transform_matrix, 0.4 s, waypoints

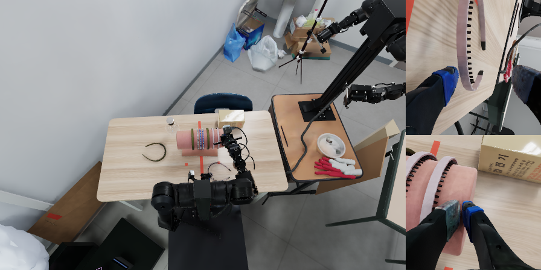R 393 -148 208, 78 15 -61, 19 -98 0, 2. L 188 -56 55, 55 -74 -39, 23 -31 92, 50. Camera -179 3 1316, 46 -2 -89, -6 -100 -1
right matrix: 0.600 0.188 0.777 0.393 0.119 -0.982 0.146 -0.148 0.791 0.005 -0.612 0.208; gripper: 0.002
left matrix: 0.801 0.225 0.554 0.188 0.598 -0.313 -0.738 -0.056 0.007 0.923 -0.385 0.055; gripper: 0.050

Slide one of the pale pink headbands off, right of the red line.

right matrix: 0.618 0.190 0.763 0.390 0.120 -0.982 0.148 -0.148 0.777 0.000 -0.629 0.202
left matrix: 0.797 0.221 0.562 0.191 0.604 -0.305 -0.736 -0.057 0.009 0.926 -0.377 0.058; gripper: 0.070
